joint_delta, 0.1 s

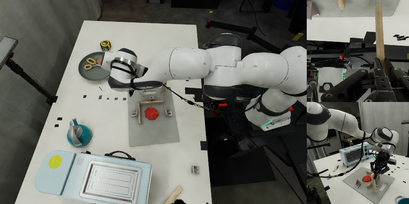R joints 5 68 -39 -59 13 68 148, 487 -220 135, -82 0 -57, 2 -100 -3, 10. Camera 585 343 930, -4 -48 -88, -100 8 0

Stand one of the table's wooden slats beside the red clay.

R537401489385500534408490
